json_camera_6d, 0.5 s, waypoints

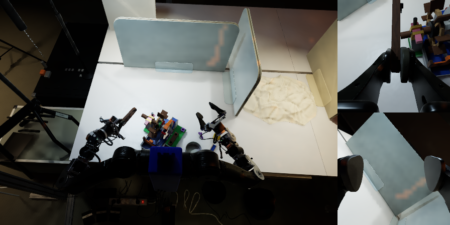R 186 -17 1061, -58 -80 17, 61 -56 -56, 83. L -253 48 1101, 46 -41 79, 76 64 -12, 12. Camera 1278, 1 -48 -88
{"right": {"position": [0.186, -0.017, 1.061], "rotation": [-0.536, 0.223, -0.814, 0.611, -0.563, -0.556], "gripper": 0.083}, "left": {"position": [-0.253, 0.048, 1.101], "rotation": [0.454, -0.655, -0.604, 0.761, 0.638, -0.119], "gripper": 0.012}}

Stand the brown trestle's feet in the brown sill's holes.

{"right": {"position": [0.130, 0.009, 1.057], "rotation": [-0.407, 0.700, -0.586, 0.258, -0.527, -0.809], "gripper": 0.084}, "left": {"position": [-0.120, 0.069, 1.087], "rotation": [0.512, -0.273, -0.815, 0.387, 0.920, -0.065], "gripper": 0.000}}
